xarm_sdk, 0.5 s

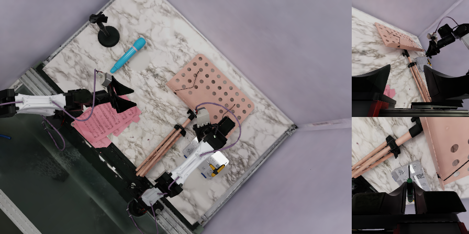R 402 -282 135, -2 33 -95, 90 -40 -16, 14. L 310 61 213, 86 -51 -6, -35 -67 66, 87. Camera 326 -212 1408, 5 6 -100, 71 -71 -1
right.set_servo_cartesian([401.5, -281.5, 135.5, -170.3, -16.5, 63.0])
right.set_gripper_position(139)
left.set_servo_cartesian([310.1, 61.3, 213.2, 95.6, -48.8, 54.9])
left.set_gripper_position(843)

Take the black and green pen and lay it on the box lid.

right.set_servo_cartesian([382.5, -350.4, 83.2, -178.7, -7.4, 87.8])
right.set_gripper_position(0)
left.set_servo_cartesian([307.9, 64.8, 201.4, 99.3, -49.6, 51.5])
left.set_gripper_position(850)
